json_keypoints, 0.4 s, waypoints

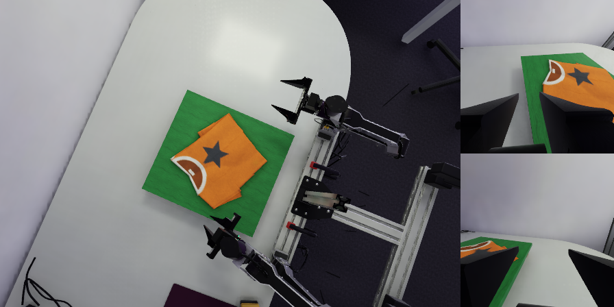R 237 -292 215, 100 1 -3, 1 -100 9, 88. L 301 215 179, 77 -17 -62, -23 -97 -1, 36. Camera 295 61 1222, 3 -9 -100, -93 -36 1
{"right": {"points": [116.7, -292.2, 218.4, 236.3, -237.9, 210.0, 237.1, -345.2, 220.1]}, "left": {"points": [209.6, 236.1, 253.7, 295.0, 187.9, 179.1, 307.8, 242.6, 179.5]}}

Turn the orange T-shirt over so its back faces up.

{"left": {"points": [282.2, 186.4, 239.3, 327.3, 134.7, 137.0, 345.9, 186.5, 133.9]}}
